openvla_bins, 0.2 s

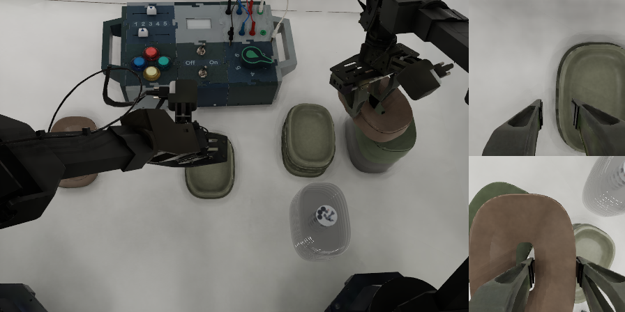R 228 -87 722, 2 69 73, -87 37 -33, 38. L -96 -4 772, -12 7 99, 99 0 12, 26. Camera 767, 8 -39 -92

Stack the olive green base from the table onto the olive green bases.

146 127 134 124 148 175 104 128 129 128 128 128 128 96
